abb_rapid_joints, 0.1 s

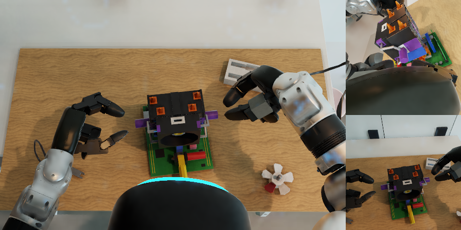R joints -55 -41 47 16 29 59 26, 324 -69 120, -34 83 -44, 86 8 -51, 26, tips -30 67 135, -29 100 127, -56 40 57. L joints 9 38 -10 -18 -19 18 7, 278 123 127, 28 -92 -25, 96 29 2, 27, tips 2 65 132, 5 100 134, 43 42 57. Camera 0 0 859, 38 4 -92, 9 -100 -1
T_ROB_R: MoveAbsJ [-55.3,-40.7,47.5,15.8,28.6,58.9,25.6], vmax, fine, tool0;
T_ROB_R: g_MoveTo 26.2;
T_ROB_R: Set_thumb [-30.4,66.6,135.1];
T_ROB_R: Set_index [-29.1,99.6,126.6];
T_ROB_R: Set_middle [-56.4,40.4,56.9];
T_ROB_L: MoveAbsJ [8.9,37.8,-10.5,-18.3,-18.9,17.9,7.4], vmax, fine, tool0;
T_ROB_L: g_MoveTo 27.0;
T_ROB_L: Set_thumb [1.9,65.2,131.5];
T_ROB_L: Set_index [4.7,99.5,134.1];
T_ROB_L: Set_middle [43.5,42.1,57.1];

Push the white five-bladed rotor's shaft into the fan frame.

T_ROB_R: MoveAbsJ [-55.6,-40.8,47.5,16.1,28.3,58.8,25.6], vmax, fine, tool0;
T_ROB_R: g_MoveTo 33.2;
T_ROB_R: Set_thumb [-30.3,67.2,135.0];
T_ROB_R: Set_index [-28.9,99.0,126.5];
T_ROB_R: Set_middle [-56.3,40.4,56.8];
T_ROB_L: MoveAbsJ [8.8,37.9,-10.3,-18.0,-19.0,17.7,7.2], vmax, fine, tool0;
T_ROB_L: g_MoveTo 33.3;
T_ROB_L: Set_thumb [1.8,65.6,131.5];
T_ROB_L: Set_index [4.6,99.2,134.0];
